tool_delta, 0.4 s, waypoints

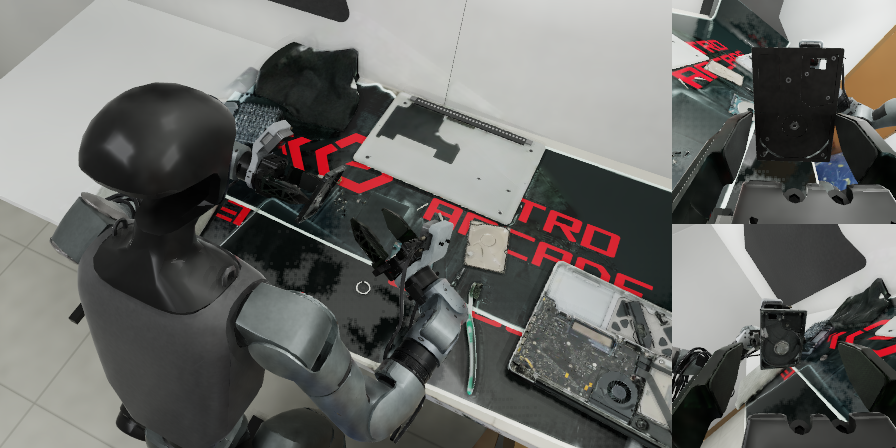R 57 720 505, -58 -23 78, 57 57 59, 82. L -33 733 565, 88 -1 -47, -39 -56 -73, 70. Camera 864, 0 82 57, 100 0 0

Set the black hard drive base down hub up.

R502497512507503501500 L505504516493504502489
